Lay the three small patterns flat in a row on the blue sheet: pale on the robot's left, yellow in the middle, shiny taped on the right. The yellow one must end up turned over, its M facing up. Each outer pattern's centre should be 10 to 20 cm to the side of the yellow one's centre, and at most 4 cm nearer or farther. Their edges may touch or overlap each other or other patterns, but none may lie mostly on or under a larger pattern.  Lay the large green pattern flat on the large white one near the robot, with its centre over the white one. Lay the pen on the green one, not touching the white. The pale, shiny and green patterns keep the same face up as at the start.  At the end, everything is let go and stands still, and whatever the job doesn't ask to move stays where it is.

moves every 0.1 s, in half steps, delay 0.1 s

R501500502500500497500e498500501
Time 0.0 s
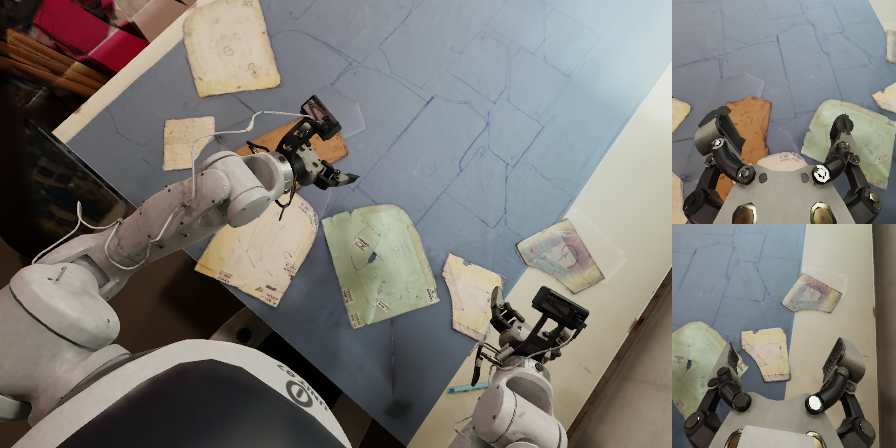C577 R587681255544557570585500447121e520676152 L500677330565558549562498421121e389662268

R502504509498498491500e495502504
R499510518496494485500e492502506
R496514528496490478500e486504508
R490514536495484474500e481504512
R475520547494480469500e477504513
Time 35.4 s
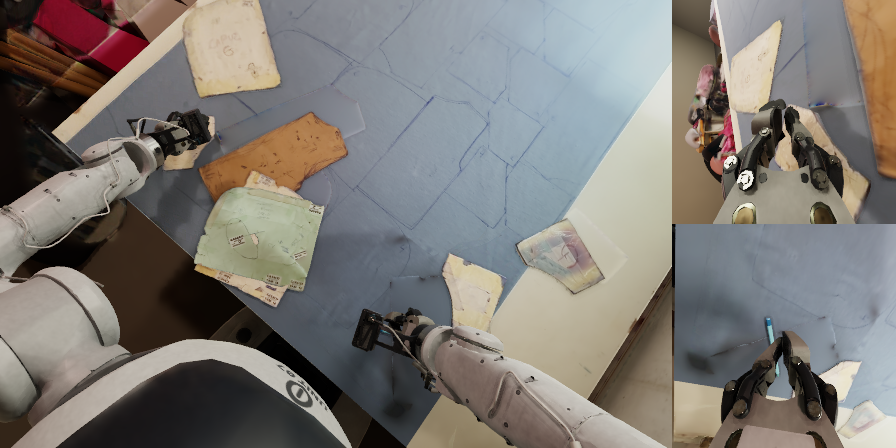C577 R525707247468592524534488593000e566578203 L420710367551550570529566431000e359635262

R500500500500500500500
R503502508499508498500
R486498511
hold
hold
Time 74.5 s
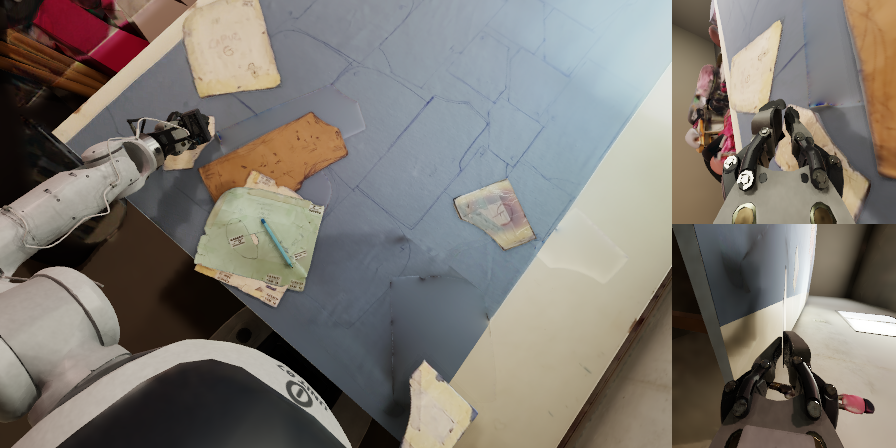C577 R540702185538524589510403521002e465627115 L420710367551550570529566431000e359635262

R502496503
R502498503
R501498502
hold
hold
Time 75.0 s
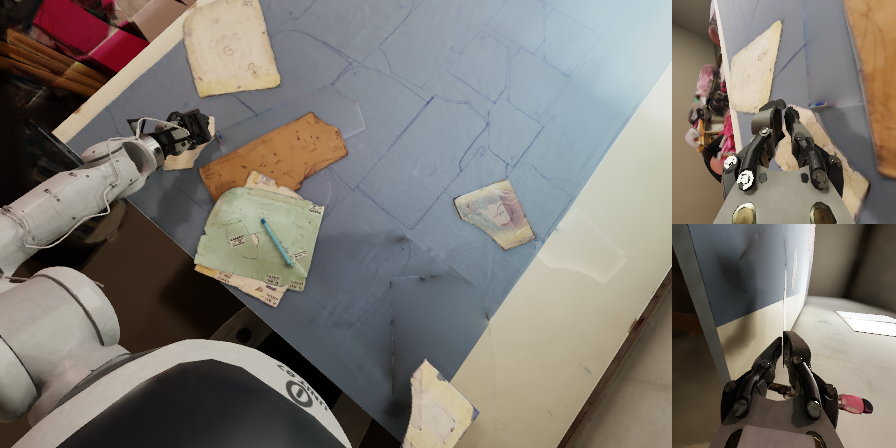C577 R540701185538523590509403521002e466627114 L420710367551550570529566431000e359635262

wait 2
R514494522508502514500
R527488545516502528500
R533480560520500533500
R535480559520500533500
R534480557519500531500
R532482558519500531500
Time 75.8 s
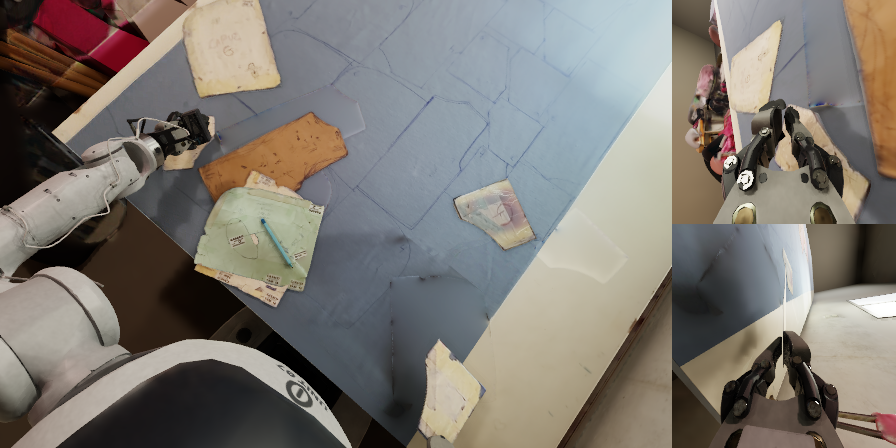C577 R547698196535520592535407507002e473632112 L420710367551550570529566431000e359635262

R532484558518500534500
R532484558518500534500
R532484558517500532500
R532484558516500533500
R532484558516500533500
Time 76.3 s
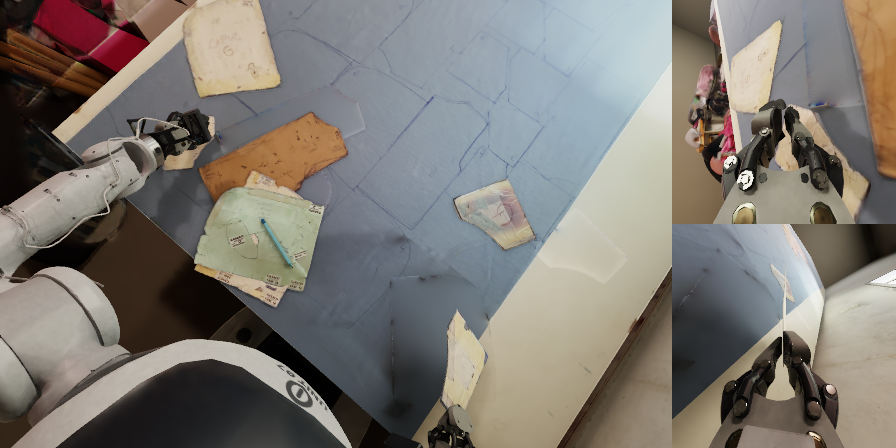C577 R555695211530515594563423493002e481643112 L420710367551550570529566431000e359635262

R531484560516500533500
R528488559516498533500
R527490558514498535500
R525492559512500536500
R523492560512500536500
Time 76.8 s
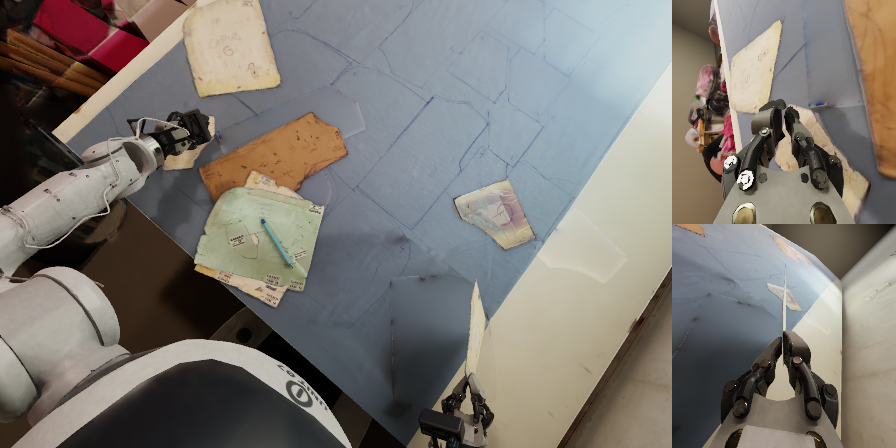C577 R562692225525512596585450485002e488655118 L420710367551550570529566431000e359635262

R521492560512498536500
R522494559512498536500
R519494558511500537500
R516496561511500537500
R513496563510498536500
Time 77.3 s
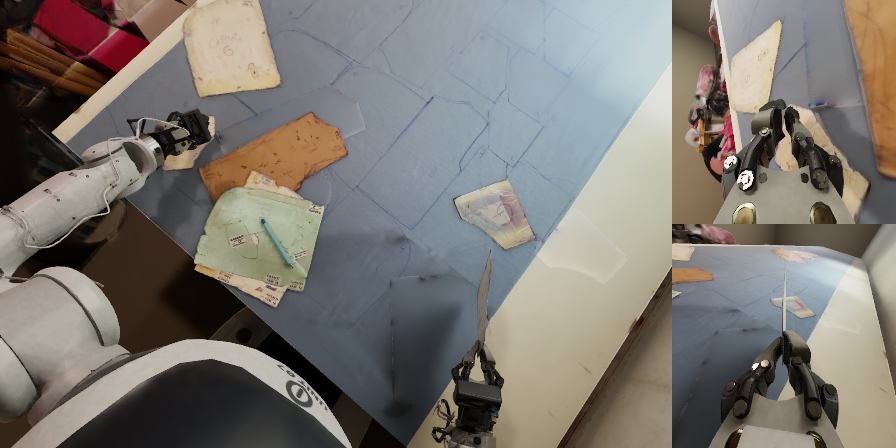C577 R566690240520510597597483482002e493666130 L420710367551550570529566431000e359635262

R512498561508498537500e534530542
R509498561508498537500e538524534
R506504561506496538500
R506504564505498539500
R504502565505498536500
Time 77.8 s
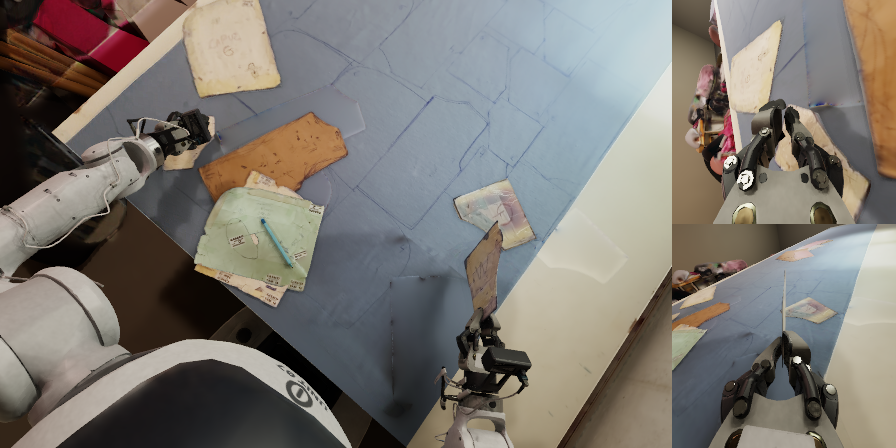C577 R569691255515510598597519483002e500673142 L420710367551550570529566431000e359635262

R500502566505498536500e530516543
R499506564505498539500e528514544
R496508564502496539500
R496508564502498539500
R493506566501500537500
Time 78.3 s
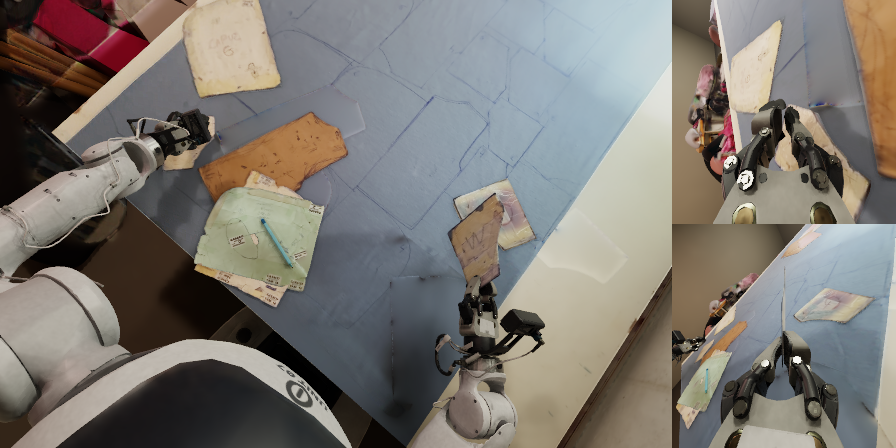C577 R569692271510512599584553486002e505677154 L420710367551550570529566431000e359635262

R490510566499500538500
R488510567500498540500
R490510566500498540500
R488510567499500538500
R487512568499500538500
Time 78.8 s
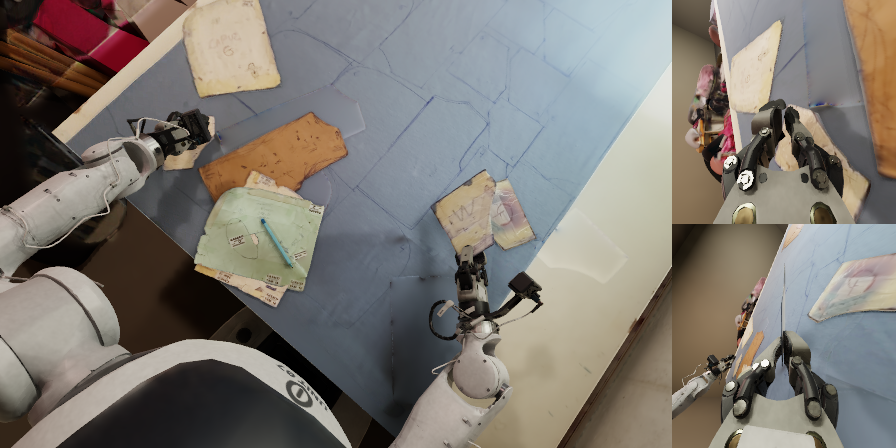C577 R566696287505515599560579485002e508678169 L420710367551550570529566431000e359635262

R482512569499500538500
R484512568496500538500
R481512567496500538500
R481512567496500538500
R483514566496500538500
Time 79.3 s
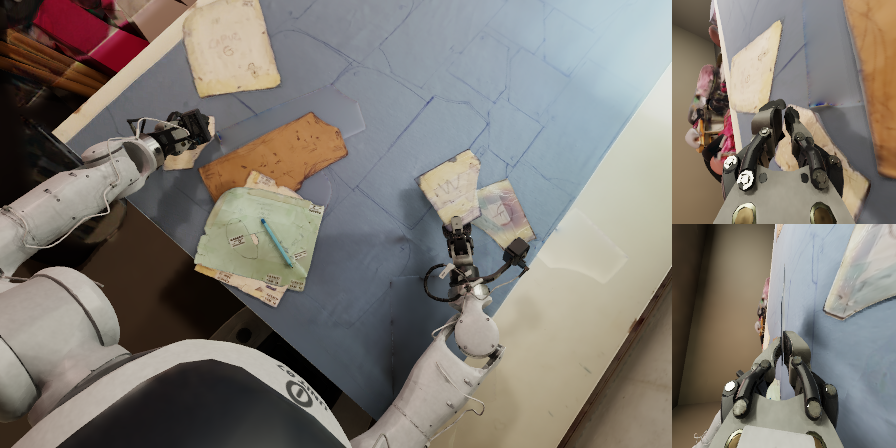C577 R562700303500519598529594482002e510676183 L420710367551550570529566431000e359635262

R487512558497502535500e526486543
R490508540498502524500e525492523
R492516529497498512500
R493524523497498512500
R496522521499500511500
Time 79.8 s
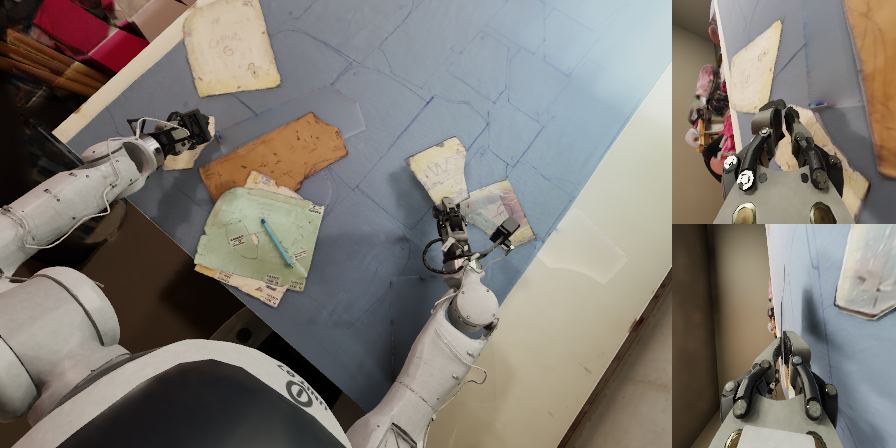C577 R559704314495521598506598479002e514673192 L420710367551550570529566431000e359635262

R498514514499502508500
R500512507
R500512503e516502495
R501514502e518502491
R500516500
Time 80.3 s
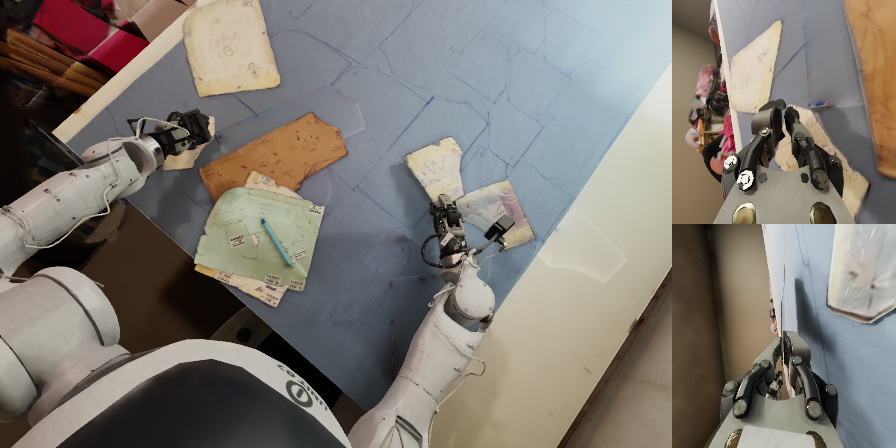C577 R559707317495522597501598478002e517672194 L420710367551550570529566431000e359635262

R498514501
R498514501
R500508500
hold
hold
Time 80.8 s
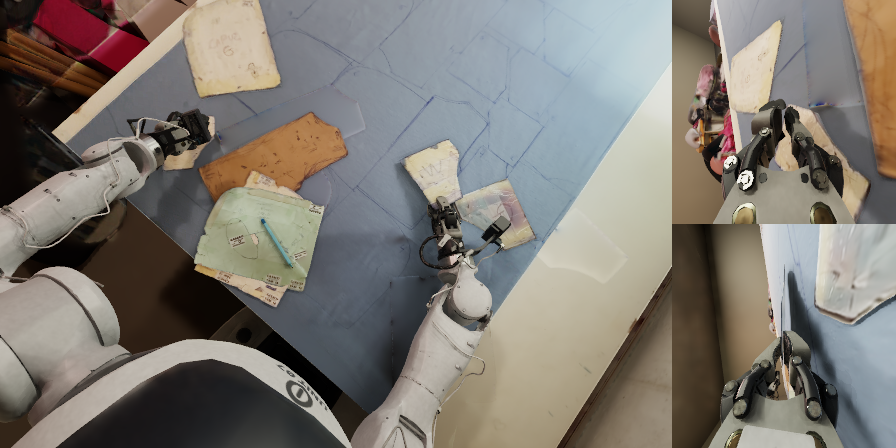C577 R558711317495522597501597478002e519672194 L420710367551550570529566431000e359635262

hold
hold
R501502504484500499518
R499506506466500498518
R499498511464498495523
R499498511465498497513
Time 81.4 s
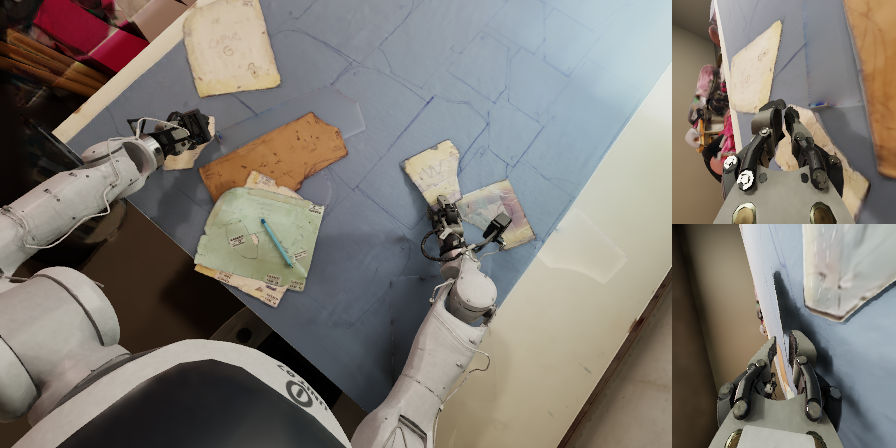C577 R559713317495538592501592462019e519672194 L420710367551550570529566431000e359635262

R499500496468500497514
R498498484474498495508
R499494463485498497507e508512471
R505490448
R505482441497500500514
